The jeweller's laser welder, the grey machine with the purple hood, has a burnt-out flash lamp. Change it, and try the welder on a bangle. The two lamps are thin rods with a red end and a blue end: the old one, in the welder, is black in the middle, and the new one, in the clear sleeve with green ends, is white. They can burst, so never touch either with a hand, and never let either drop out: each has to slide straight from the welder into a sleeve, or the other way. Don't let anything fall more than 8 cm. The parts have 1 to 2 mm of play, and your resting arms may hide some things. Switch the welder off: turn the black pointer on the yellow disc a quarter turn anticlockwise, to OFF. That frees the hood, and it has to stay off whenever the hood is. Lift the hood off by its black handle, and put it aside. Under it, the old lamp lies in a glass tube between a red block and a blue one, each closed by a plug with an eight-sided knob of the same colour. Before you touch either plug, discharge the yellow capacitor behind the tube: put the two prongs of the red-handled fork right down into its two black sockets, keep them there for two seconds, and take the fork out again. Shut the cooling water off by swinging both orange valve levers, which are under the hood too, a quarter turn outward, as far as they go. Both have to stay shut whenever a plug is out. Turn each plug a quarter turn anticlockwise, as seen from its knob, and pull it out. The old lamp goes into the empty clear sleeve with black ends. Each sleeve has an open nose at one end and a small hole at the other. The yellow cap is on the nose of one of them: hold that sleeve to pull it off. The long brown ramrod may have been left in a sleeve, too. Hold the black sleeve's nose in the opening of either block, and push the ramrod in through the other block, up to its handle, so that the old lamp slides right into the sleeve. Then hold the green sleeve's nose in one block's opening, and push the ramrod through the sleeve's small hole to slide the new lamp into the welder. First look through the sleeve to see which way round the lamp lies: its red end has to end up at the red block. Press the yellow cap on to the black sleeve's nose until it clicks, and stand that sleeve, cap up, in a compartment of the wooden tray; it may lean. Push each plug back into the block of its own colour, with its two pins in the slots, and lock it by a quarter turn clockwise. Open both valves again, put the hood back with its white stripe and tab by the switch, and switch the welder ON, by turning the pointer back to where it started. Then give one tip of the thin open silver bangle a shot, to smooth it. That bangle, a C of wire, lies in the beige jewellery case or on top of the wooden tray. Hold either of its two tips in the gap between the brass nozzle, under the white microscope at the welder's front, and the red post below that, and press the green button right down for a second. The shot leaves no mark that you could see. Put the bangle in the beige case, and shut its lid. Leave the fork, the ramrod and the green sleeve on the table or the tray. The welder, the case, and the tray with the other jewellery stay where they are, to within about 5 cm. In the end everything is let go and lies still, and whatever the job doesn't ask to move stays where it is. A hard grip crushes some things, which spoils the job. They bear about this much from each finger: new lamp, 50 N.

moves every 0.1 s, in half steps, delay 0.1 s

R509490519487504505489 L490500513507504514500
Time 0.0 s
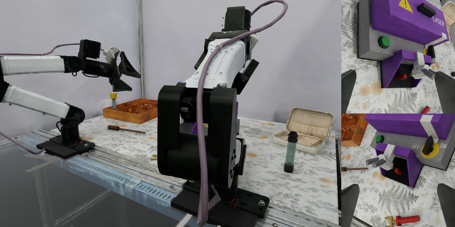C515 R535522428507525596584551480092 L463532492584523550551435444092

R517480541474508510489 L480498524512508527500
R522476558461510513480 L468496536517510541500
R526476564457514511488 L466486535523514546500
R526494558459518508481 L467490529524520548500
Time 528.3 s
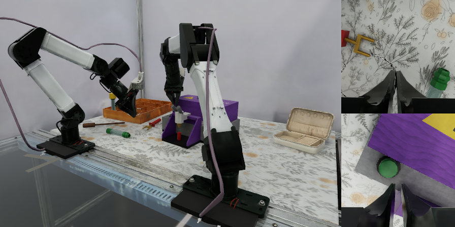C515 R505559498514587547597497477008 L462569489570572503479524405004

R482508510501494507500 L528526449499496497496
R482508510501494507500 L533532432501500498496
R483508508501496507500 L528526447
R483508508502496505500 L531522455502496496496
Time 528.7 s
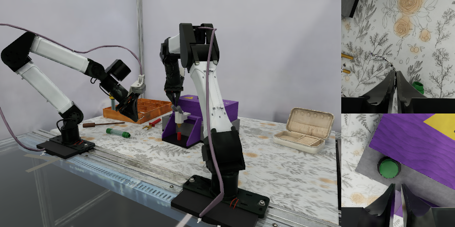C515 R505558499513587548597497478008 L466570477571570499473526407004

R483508508502496505500 L537522457502494495496
R483508508502496505500 L544528441504498495496
R483508508502496505500 L536526450
R483508508502496505500 L542526460502494496496
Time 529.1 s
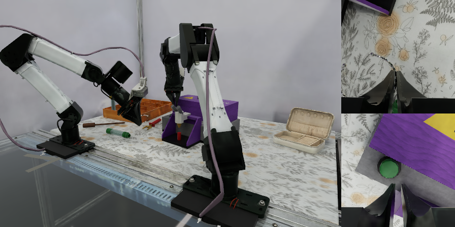C515 R505558499513587548597497478008 L471571467572569496468529410004

R485508509502496505500 L548524462502492495496
R488508508502496505500 L558526449504496495496
R493510506 L548522456504496495496
R497512503 L560512465503494493496
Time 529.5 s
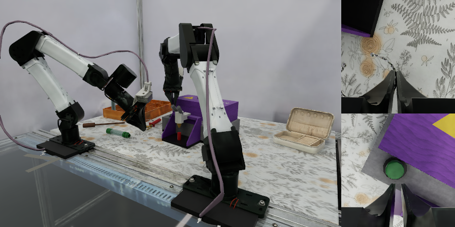C515 R503558499511586549598500479008 L476575458572569495463531412004

R498512499 L570500472503494488496
R499512497 L578496467504496486496
R499512497 L576494464502500486496
R502514496 L561492473502498486496
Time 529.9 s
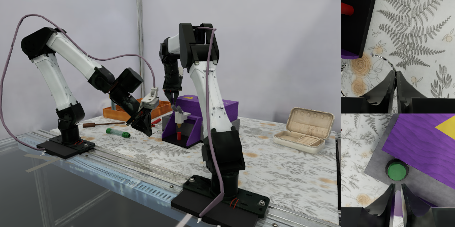C515 R503558500510586550598500479008 L482577452571570494461533414004

R500514496 L551498484502496490497
R502514496 L543504487501496494496
R500514496 L541512488501498498497
R500514496 L536514488
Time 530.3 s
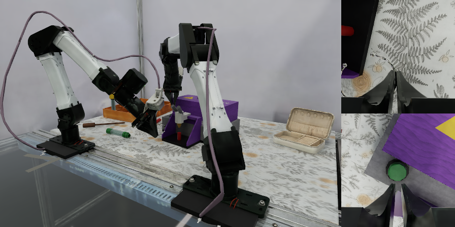C515 R503558500510586550598501479008 L488577449573568494460535415004

R502514496 L532514488501498498497
R502514496 L530512487501498498497
R500514496 L530512487501498498496
R500514496 L531512490501498498497
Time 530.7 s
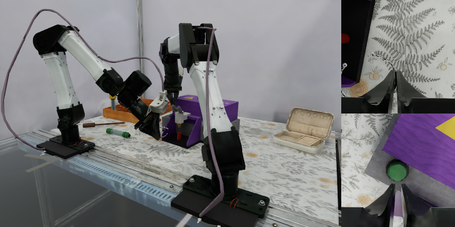C515 R503558500510586550598501479008 L490578448571570494458535416004

R502514496 L525510494
R500514496 L521508496
R502514496 L519504497
R502514496 L517504497
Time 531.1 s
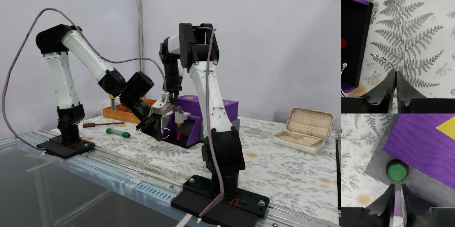C515 R503558500510586550598501479008 L491579447570571493458535416004

R502514496 L517504497
R502514496 L517504497
R502514496 L517506497
R502514496 L517506497
R502512496 L517506497
R502510496 L516506498
R501506498 L518504499
R501504498 L516504498
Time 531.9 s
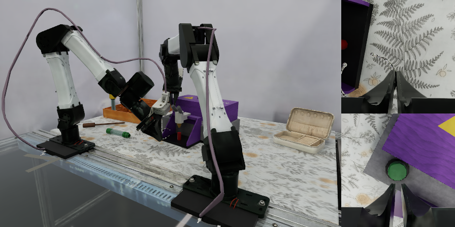C515 R503559500510586549598500480008 L492579447571571494458535416004

L514502498
L513502499
L512502499
L512502499
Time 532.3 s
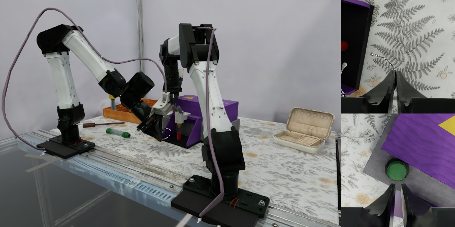C515 R503559499510587549598500480008 L492579447571570494458535416004

L512504499
L512504499
L510504498
L510504498
L510504498
L511504500
L511504500
L509502500
L509500500
L507500499
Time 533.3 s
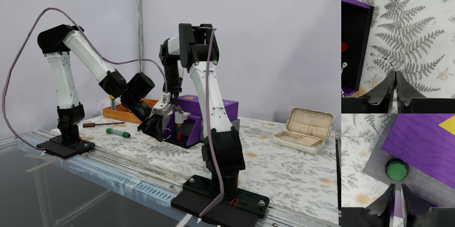C515 R503559499510587549598500480008 L492580447571570494458535416004

L507500499
L507502499
L507502499
L507502499
L507502499
L507502499
L504502500
L504500500
L504500500
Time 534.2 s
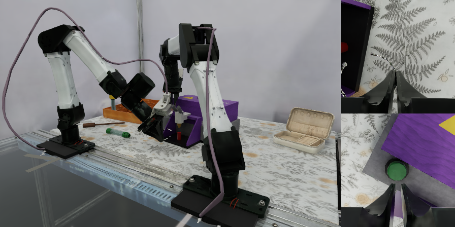C515 R503559499510587549598500480008 L493580447571570494459535416004

L504500500
L504500500
L504500500
hold
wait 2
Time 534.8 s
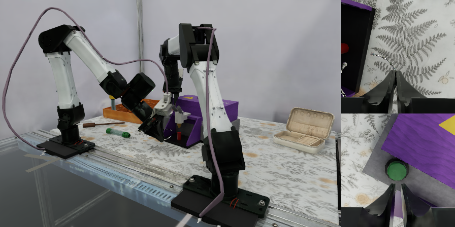C515 R503559499510587549598500480008 L493580447572569495459535416004

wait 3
R502506501 L502506505504502500497
R500512500 L504512511509502500497
R499518502500500500492 L507518514513504499497
R499518502500500500492 L507520519518506499497
R498514505 L510516522518506499497
